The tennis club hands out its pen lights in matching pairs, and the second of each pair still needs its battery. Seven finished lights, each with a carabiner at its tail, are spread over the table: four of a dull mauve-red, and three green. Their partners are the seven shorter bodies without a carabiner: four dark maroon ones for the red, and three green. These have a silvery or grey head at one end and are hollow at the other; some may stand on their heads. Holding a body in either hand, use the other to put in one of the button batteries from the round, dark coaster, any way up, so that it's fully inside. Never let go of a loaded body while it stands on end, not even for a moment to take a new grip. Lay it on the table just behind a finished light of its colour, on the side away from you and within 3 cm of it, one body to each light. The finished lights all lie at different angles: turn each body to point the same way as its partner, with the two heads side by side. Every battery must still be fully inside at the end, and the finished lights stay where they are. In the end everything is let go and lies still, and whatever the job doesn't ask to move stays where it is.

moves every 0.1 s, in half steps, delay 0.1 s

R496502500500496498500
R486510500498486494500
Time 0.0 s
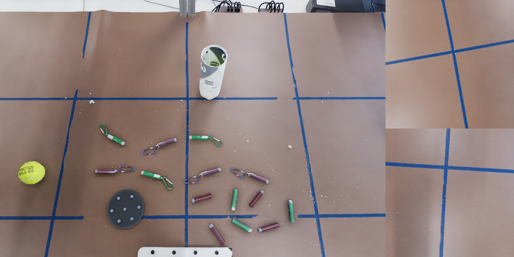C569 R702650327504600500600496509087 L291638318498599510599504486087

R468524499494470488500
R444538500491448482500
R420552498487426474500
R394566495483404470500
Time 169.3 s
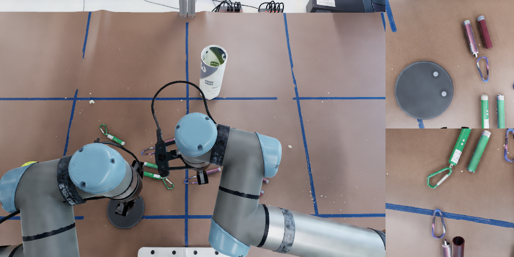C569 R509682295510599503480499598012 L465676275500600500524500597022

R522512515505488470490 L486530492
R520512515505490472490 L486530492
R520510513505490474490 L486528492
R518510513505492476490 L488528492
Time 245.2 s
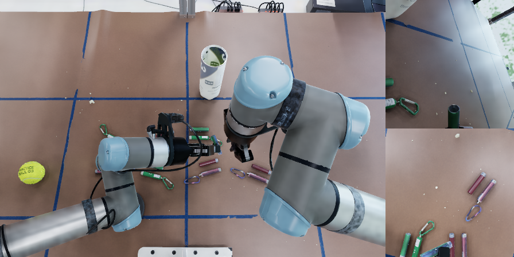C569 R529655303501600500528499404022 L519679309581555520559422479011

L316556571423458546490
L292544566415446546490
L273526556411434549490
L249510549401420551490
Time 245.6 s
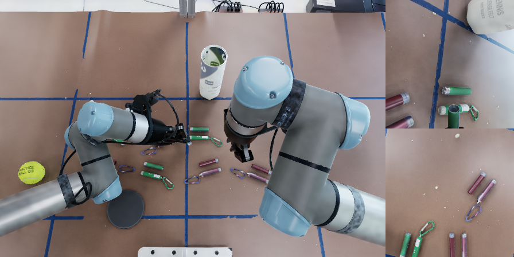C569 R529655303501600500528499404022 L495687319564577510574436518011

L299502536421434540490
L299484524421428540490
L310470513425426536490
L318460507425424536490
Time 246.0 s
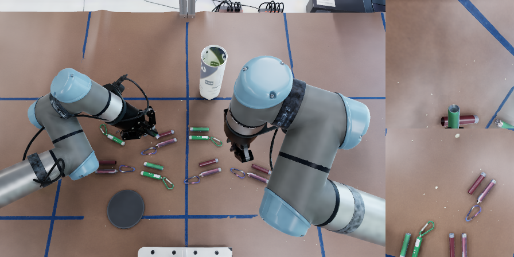C569 R529655303501600500528499404022 L466688324545589494571468563011

L338456503433428532490
L376460501449442523490
L418470500466462515490
L452482501480478509490
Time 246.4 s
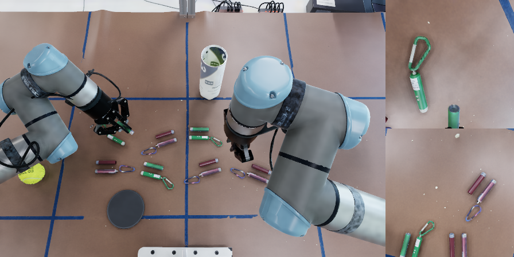C569 R529655303501600500528499404022 L448683324538591482551496586011

L474490501490488504490
L488494500496496502490
L492496502
L496498502
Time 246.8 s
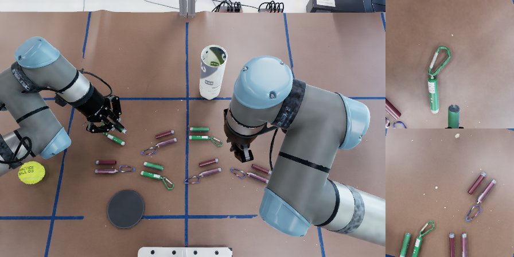C569 R529655303501600500528499404022 L445682324537591480547501588011

L496498502
hold
hold
hold
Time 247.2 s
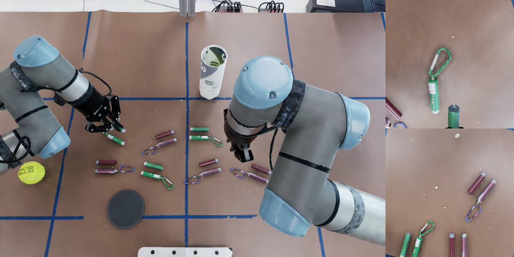C569 R529655303501600500528499404022 L445682324537591480547501588011

hold
hold
R500500500500500500540 L502510500
R500500500500500500540 L502520500
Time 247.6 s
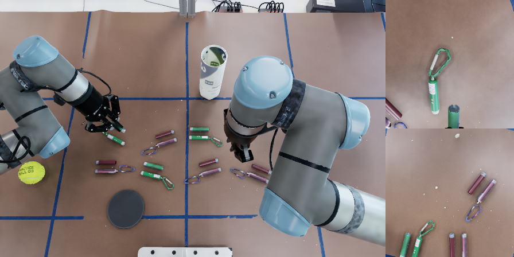C569 R529655303501600500528499404022 L445682324537591480547501588011

R500500500500500500540 L502530502500498500490
R500500498500500500540 L504538500
R500500498500500500540 L506542500500496500490
R500500498500500500540 L504544500
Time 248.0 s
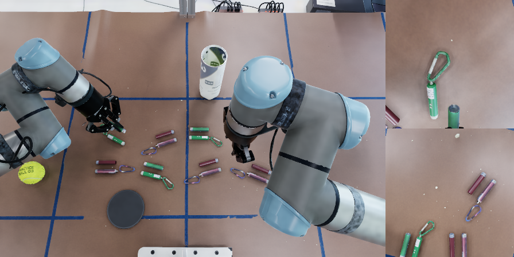C569 R529655303501600500528499404052 L445684325537591480547500588011

R500500500500500500528 L504544498
R500500500500500500525 L504544498500496500490
R498500500500500500520 L504538498
R498500500500500500508 L504534498
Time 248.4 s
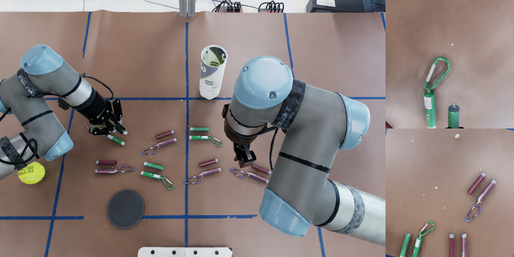C569 R529655303501600499527499404087 L445690325537591481545500589011

R500500500 L504528498
R500500500 L504524498
R500498500 L504522498
L504520496
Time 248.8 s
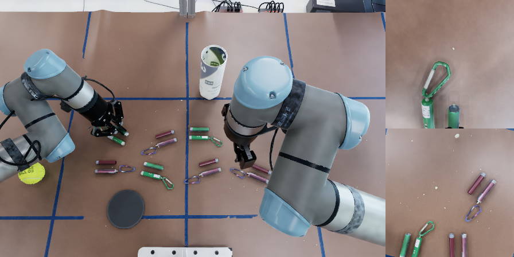C569 R529655303501600499527499404087 L445693325537591481545500589011

L504518496
L504516496
L504514496
L504512496
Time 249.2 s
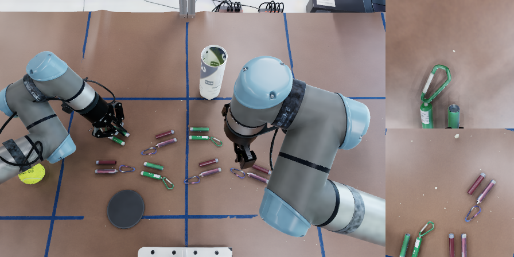C569 R529655303501600499527499404087 L445695325537591481545500589011

L504508498498498500514
L504506498
L504504498
L504504496
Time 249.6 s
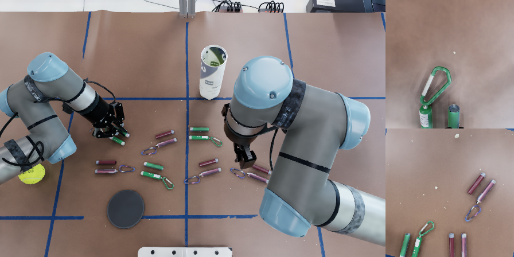C569 R529655303501600499527499404087 L445695325537591481544500590012

L504504496
L504502496500500500489
L502500498500500500490
L500500500500500500490
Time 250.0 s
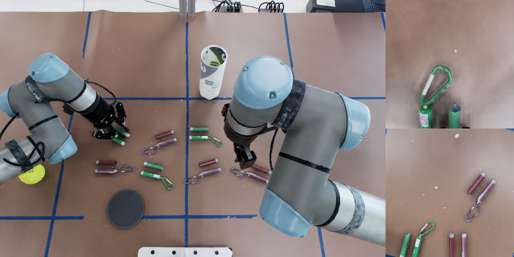C569 R529655303501600499527499404087 L445696324538591481544501590025

hold
hold
hold
hold
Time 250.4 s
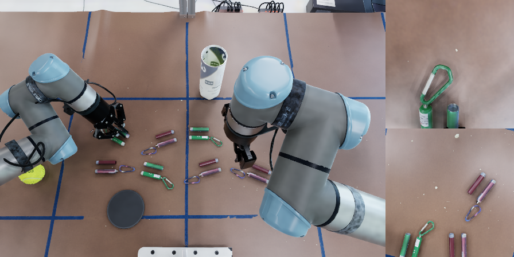C569 R529655303501600499527499404087 L445696324538591481544501590015

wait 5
L500498500
L500496500
L500484500
L500474500
L500464500
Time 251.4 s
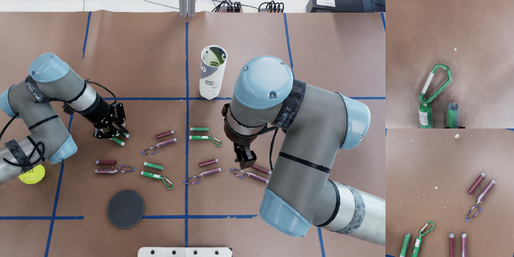C569 R529655303501600500527499404087 L445695325538591481544501590015

L498458498
L498454498
L498452498
L500452498
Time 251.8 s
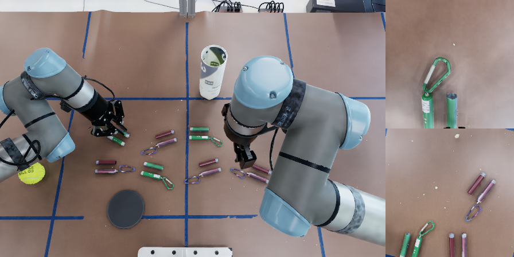C569 R529655303501600500527499404087 L445690325538591481544501590015

L500452498
L500452498500500500540
L500452498500500500540
L498462498500500500540
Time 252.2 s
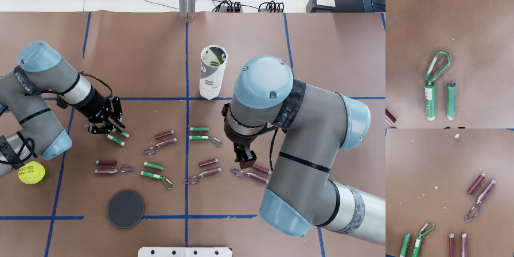C569 R529655303501600500527499404087 L445685325538591481544500590015

L498464498500500500540
L498468498500500500540
L498470498500502500540
L500470498500502500535
